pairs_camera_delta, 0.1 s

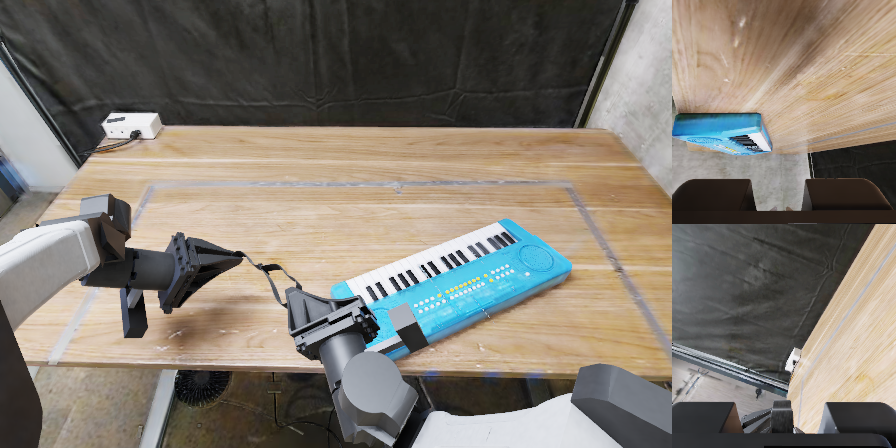R -59 104 537, -29 -72 62, 34 53 77, 16. L -162 54 610, 71 18 68, -42 -66 62, 6. Camera 621, -1 -69 -72

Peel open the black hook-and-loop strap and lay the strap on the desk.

R: position x=+2 y=-7 z=+4 rotation rx=+0.0 ry=+0.8 rz=+1.6 grip=-16 | L: position x=+2 y=+0 z=-3 rotation rx=-0.5 ry=+0.7 rz=+0.1 grip=-6
